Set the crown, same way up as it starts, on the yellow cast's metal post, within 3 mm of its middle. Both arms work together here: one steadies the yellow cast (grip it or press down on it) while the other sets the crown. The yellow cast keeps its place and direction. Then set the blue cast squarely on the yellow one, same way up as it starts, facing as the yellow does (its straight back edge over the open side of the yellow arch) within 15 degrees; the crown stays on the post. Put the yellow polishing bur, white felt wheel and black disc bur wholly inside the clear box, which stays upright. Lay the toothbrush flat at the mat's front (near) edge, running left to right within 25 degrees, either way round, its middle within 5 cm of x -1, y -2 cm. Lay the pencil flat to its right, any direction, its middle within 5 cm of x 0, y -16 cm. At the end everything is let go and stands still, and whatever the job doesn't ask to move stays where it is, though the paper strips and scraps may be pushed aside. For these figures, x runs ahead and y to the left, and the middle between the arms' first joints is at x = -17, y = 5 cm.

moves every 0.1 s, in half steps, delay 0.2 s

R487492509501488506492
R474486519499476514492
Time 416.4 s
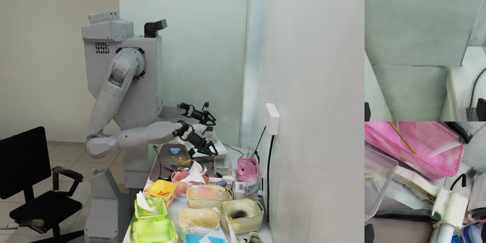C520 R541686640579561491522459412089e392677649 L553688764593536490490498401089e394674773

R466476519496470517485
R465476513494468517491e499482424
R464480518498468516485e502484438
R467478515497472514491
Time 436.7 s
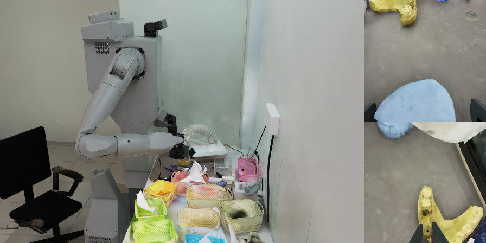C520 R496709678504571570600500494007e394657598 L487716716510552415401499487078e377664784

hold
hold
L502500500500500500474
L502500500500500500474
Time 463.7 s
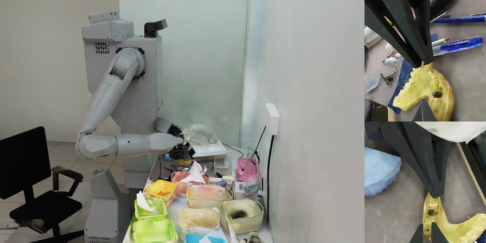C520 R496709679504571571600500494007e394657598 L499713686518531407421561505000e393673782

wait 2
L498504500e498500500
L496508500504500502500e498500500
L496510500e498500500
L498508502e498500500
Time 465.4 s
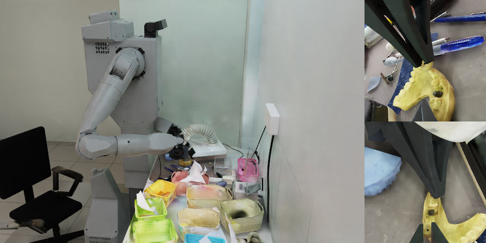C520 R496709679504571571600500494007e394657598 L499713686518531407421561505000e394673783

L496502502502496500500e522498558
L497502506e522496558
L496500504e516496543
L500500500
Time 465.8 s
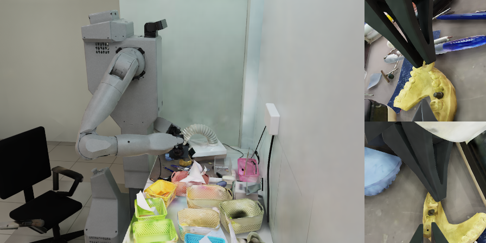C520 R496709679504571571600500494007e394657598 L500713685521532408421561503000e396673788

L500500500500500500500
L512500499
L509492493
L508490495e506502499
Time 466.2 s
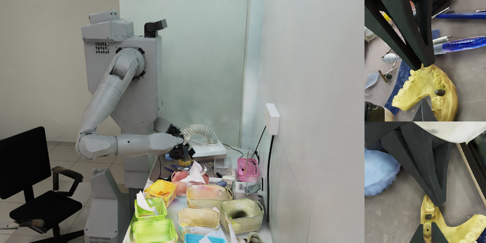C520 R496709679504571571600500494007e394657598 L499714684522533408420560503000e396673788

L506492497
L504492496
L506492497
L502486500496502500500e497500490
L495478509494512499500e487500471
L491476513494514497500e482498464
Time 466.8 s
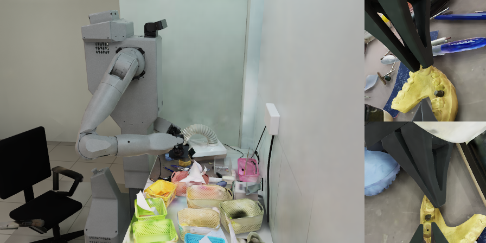C520 R496709679504571571600500494007e394657598 L499714684520533408420560504000e396674787

L499482506496504498500e486498477
L498488496
L500490496
L500490496
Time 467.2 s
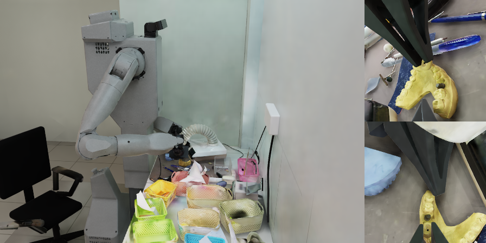C520 R496709679504571571600500494007e394657598 L499712687515532407421561509000e395674783

L498492496
L498492496
L498494498
L498496500
hold
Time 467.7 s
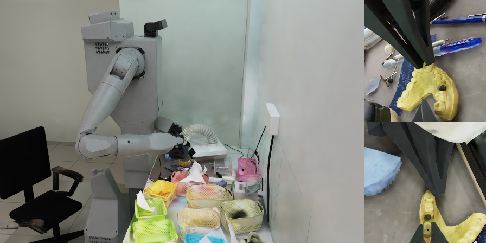C520 R496709679504571571600500494007e394657598 L499712686515532406421561509000e394674783

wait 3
L496500498e498500498
L490502499500504500500e498500500
L486504499500506500500e500500500
L492502499e500500500
hold
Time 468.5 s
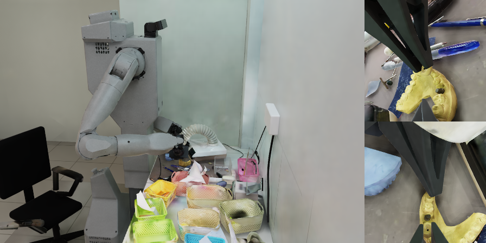C520 R496709679504571571600500494007e394657598 L498711686514532406421561509000e394673783

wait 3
L498508500e500500500
L496516498e500500500
L496520498502498500500e498500500
L498514500e498500500
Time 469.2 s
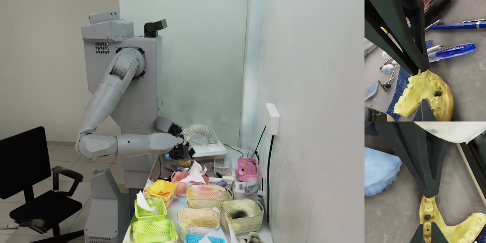C520 R496709679504571571600500494007e394657598 L497712686513531406422561510000e394673783

L498506502
L498506502
L498506502
L498504500
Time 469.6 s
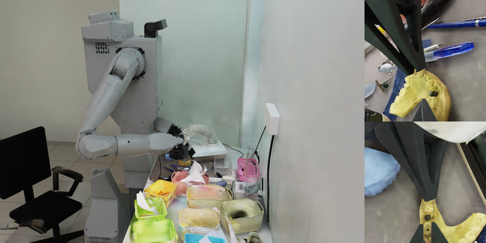C520 R495710679504571571600500494007e394657598 L497713685514531406422562509000e394673783

L498504502
L498506502
L498504502
L498504500
L498504500
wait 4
R500506504
R499510510
R501510512
R501512512
R505512510
R507512509
R505510508
R505506506
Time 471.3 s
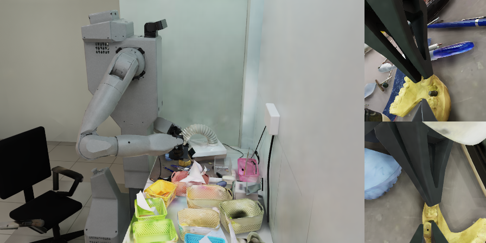C520 R495712681504571570600501494006e394658599 L497713686514531406422562509000e394673783

R504502502
R504502502
R504500502
R504500502
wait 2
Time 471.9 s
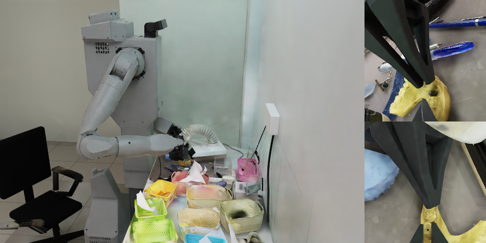C520 R495712681504571570600501494006e395659600 L497713686514531406422562509000e394673783

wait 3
R500500502498502500500
R503500506
R501500506
hold
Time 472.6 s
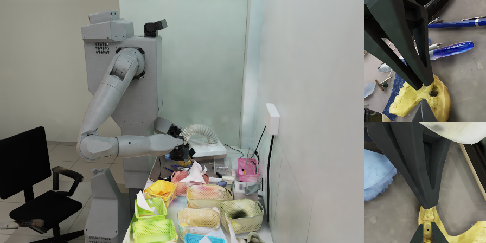C520 R496713681504571570600500494006e395659600 L497713686514531406422562509000e394673783

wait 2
R502504498
R502510498
R502514498
R500518498
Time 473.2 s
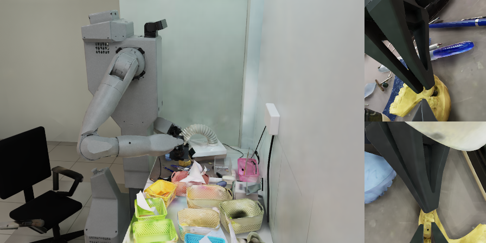C520 R496713682504571570600500493006e395659601 L497713686514531406422562509000e394673783

R500514498
R500500500
R500500500500500500500
hold
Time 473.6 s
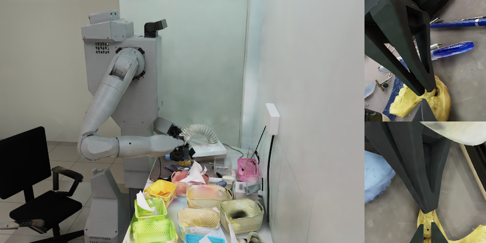C520 R496714682504571570600500494006e395660601 L497713686514531406422562509000e394673783

hold
R500502498500500500512
R500502498500500500512
R500502498500500500508
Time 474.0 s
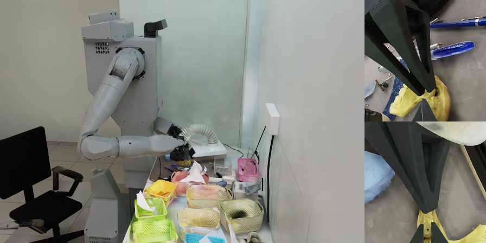C520 R496714682504571570600500494008e395660601 L497713686514531406422562509000e394673783

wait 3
R500484496
R499470492
R497470488
R496478480
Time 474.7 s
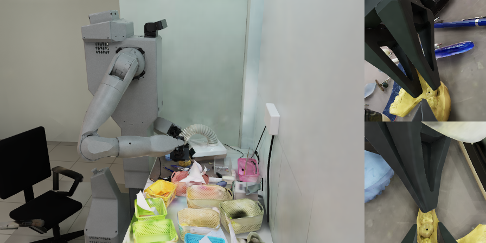C520 R496713682505571571600500494017e395660601 L497713686514531406422562509000e394673783

R493492487
R493500495
R494500501
R496500500
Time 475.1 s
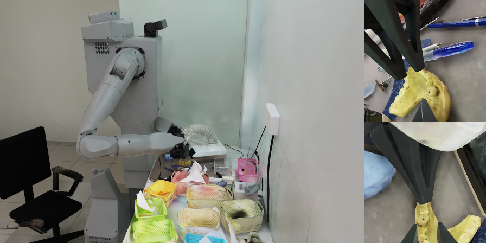C520 R497709679505571570600499494017e395658599 L497713686514531406422562509000e394673783

R496500500
R496500500
R496500500
hold
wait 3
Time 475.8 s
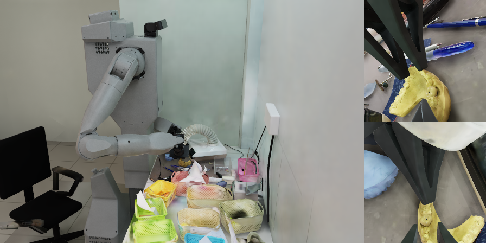C520 R496709680504571571600500494017e395658598 L497713686514531406422562509000e394673783

L500494502e500500500
L500482504498502500500e498500500
L500478504e498500500
L502478500e500500500
L506480497494500499500
L510482497494498499500
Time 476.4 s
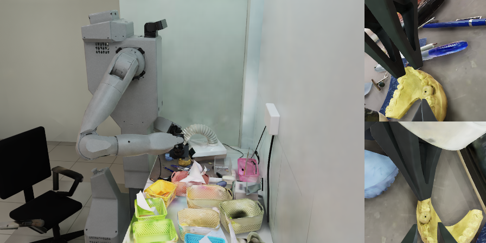C520 R496709679504571571600500494017e395658598 L496713686512533406421561511000e393673783

L510482497496498496500
L512482497496498496500
L512482497494498497500
L508484497
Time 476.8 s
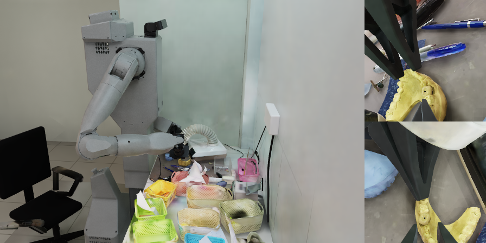C520 R496709679504571571600500494017e395658598 L496713686511533406421560511000e393673783

L506490499
L504494500
L502496500
hold
L501496510500500502500e496498500
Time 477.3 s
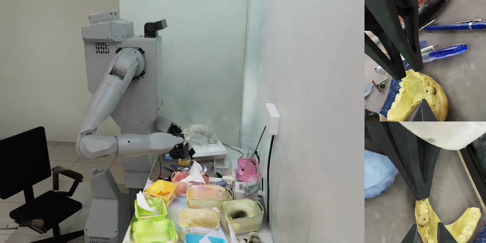C520 R496709679504571571600500494017e395658598 L496712686512532406421560511000e393673783

L497492534503498508500e482492502
L490486567505496514500e466482501
L477482593508494519500e448472503
L462478602509496525500e440466502
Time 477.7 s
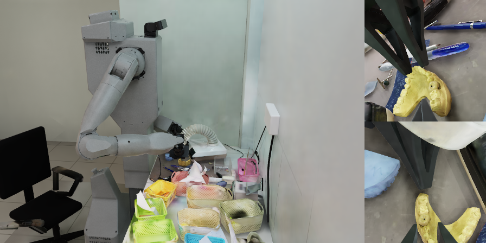C520 R496709679504571571600500494017e395658598 L496710691511532406420559511000e391672783

L451468599507498525500e438464502
L452466589506498520500e444464501
L455470571506500516500e454468500
L466482542503502512500e470480499
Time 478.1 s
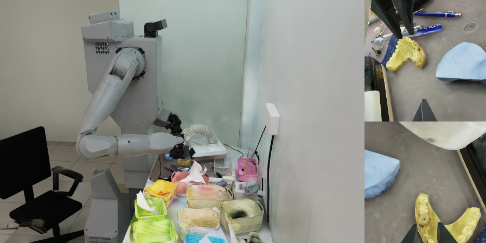C520 R496709679504571571600500494017e395658598 L490705712507540409411545512000e382666785

L483492514e486490497
L496496500
hold
hold
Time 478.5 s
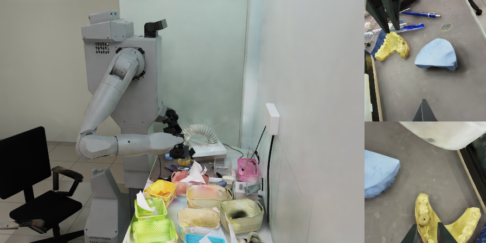C520 R496709679504571571600500494017e395658598 L484703720504543410409538514000e376663785

hold
hold
R489490515500512502515
R479480528500524502515
R464474540504530500526
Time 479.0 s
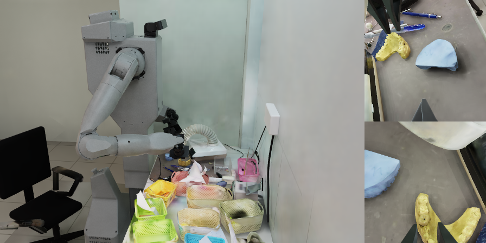C520 R496709679505571570600500492020e393657599 L484702720504542410409538514000e376663785

R457478548506532501518
R454488545506534501526
R458492540508534497518
R459504534512534495521
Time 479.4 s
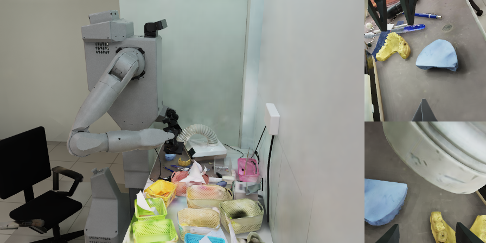C520 R491704686520570568596500471050e380656606 L484702720504542410409538514000e376663785

R457514532514530497513
R468512523510518497507
R477514512508514497500
R488516505507512493500e473480513
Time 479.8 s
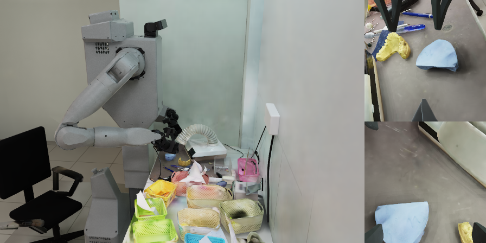C520 R484705692537564567587501452074e364652619 L484702720504542409409538514000e376663785

R486520503508512495500e477480506
R478520506506508499500
R483514510506508499500
R487510509506508497500
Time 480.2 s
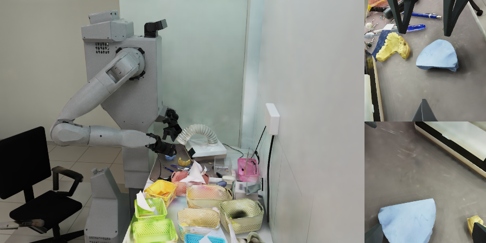C520 R482708692545560566583499444074e357648623 L484702720504542409409538514000e376663785

R489510509506508497500e491488495
R489512507506506497500e496488484
R488510505
R494508501
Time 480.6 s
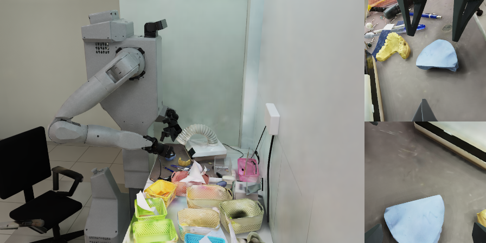C520 R480709694550556566580500440074e354646624 L484702720504542409409538514000e376663785

hold
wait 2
R505510510
R506518516502502500500
R508520519
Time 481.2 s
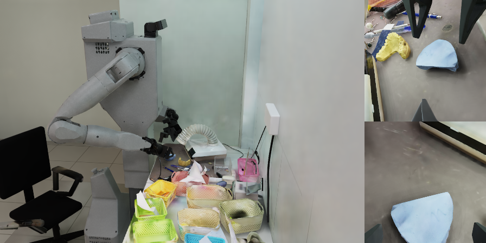C520 R479711694550556566579500439074e355645623 L484702720504542409409538514000e376663785

R512512517e519512488
R509506511e522508474
R509506507
R510510503
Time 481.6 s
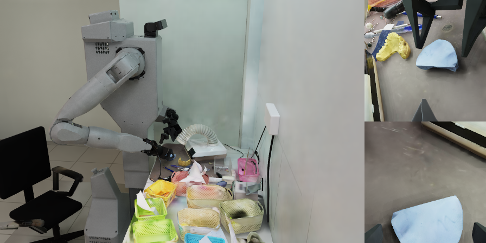C520 R479714698551555566579501438074e356647624 L484702720504542409409538514000e376663785

R513510507
R511508513e521510484
R507504509500500498477e518506480
R504500504500498498477
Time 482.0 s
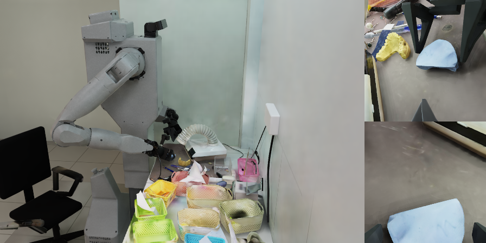C520 R481716698551555566579501439074e359649622 L484702720504542409409538514000e376663785

R503502494498500500487
R502502496498502500490
R502502498498500500490
R504502498500500500490
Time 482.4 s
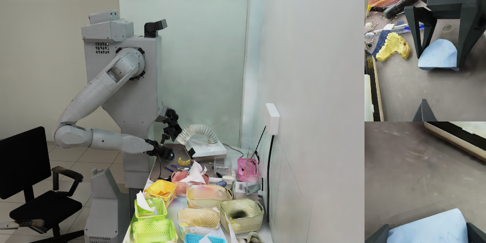C520 R481716700551554567579501439062e361650620 L484702720504542409409538514000e376663785

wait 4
R512478495490504503490
R521454492483506508490
R538438478481506508490
R553424471484502506490e545518463
R556446452492498499490e549510447
R549470447501494494490
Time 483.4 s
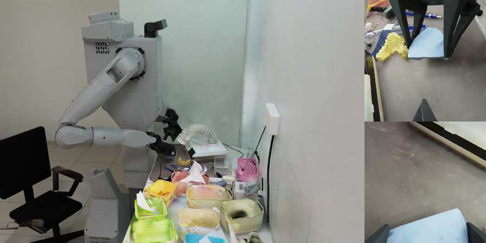C520 R484710696548566558577500436062e362650619 L484702720504542409409538514000e376663785

R533490449502494496490
R508498479
R505496489506496499490
R509494487508496497490
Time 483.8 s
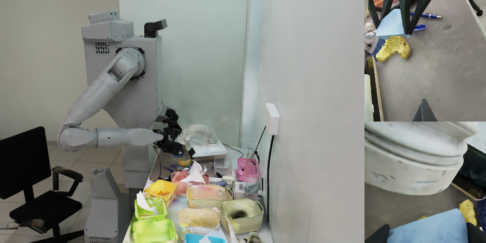C520 R494705684549567556578496437062e369651610 L484702720504542409409538514000e376663785

R512496479506496497490
R510500481e512492475
R507496489e512492477
R505494493504498498490
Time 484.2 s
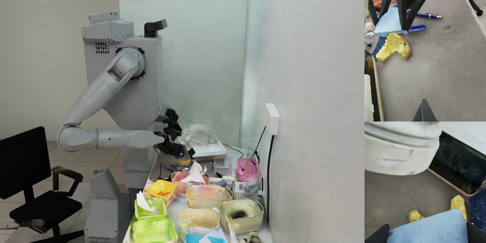C520 R495706681548565559579499438062e371650608 L484702720504542409409538514000e376663785

R504494496504498498490
R504496496504498498490
R504498496504496498490
R503496494
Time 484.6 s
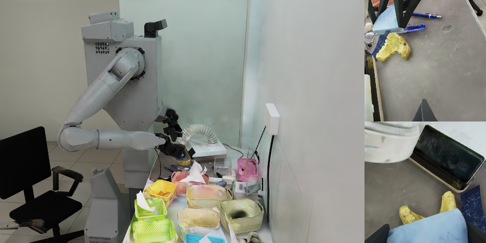C520 R497706679548564560579498439062e372650605 L484702720504542409409538514000e376663785

R502496498
R500494502
R499492508
R499492508
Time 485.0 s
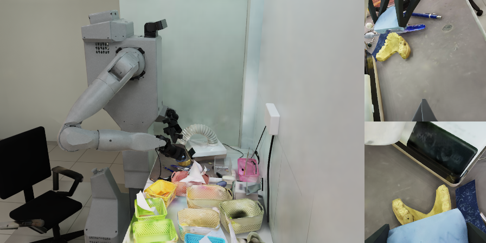C520 R497707676548564560579498439062e373649604 L484702720504542409409538514000e376663785

R499492508
R499492508
R499494506
R498494504
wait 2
